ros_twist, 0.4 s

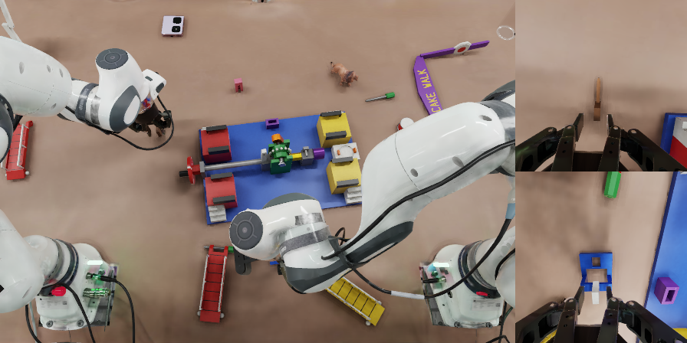R 49 -55 58, 4 -28 -96, 99 15 0, 35. L 412 340 39, -1 -1 -100, 17 -98 0, 37. Camera -94 15 1027, 35 1 -94, 1 -100 -1

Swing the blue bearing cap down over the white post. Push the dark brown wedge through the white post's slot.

right_twist: {linear: {x: 0.001, y: 0.001, z: 0.001}, angular: {x: 0.00, y: 0.00, z: 0.00}}
right_gripper: {position: 0.035}
left_twist: {linear: {x: 0.001, y: 0.001, z: 0.001}, angular: {x: 0.00, y: 0.00, z: -0.01}}
left_gripper: {position: 0.037}
